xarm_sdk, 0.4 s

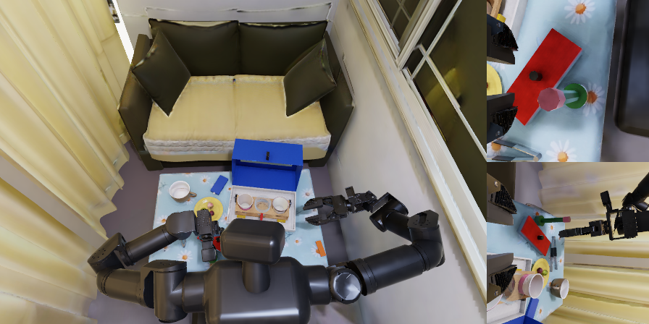R 330 -248 252, -4 95 -32, 100 4 1, 36. L 291 146 141, 15 -7 -99, -9 99 -8, 37. Camera -143 45 1392, 54 -3 -84, -5 -100 1
right.set_servo_cartesian([330.4, -247.5, 251.9, 179.0, -71.4, 93.6])
right.set_gripper_position(368)
left.set_servo_cartesian([291.3, 146.5, 140.7, -175.4, 8.3, -174.0])
left.set_gripper_position(381)

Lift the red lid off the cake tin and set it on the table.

right.set_servo_cartesian([330.4, -247.5, 251.9, 179.0, -71.5, 93.6])
right.set_gripper_position(371)
left.set_servo_cartesian([305.6, 135.2, 107.5, -180.1, -0.2, -165.9])
left.set_gripper_position(387)
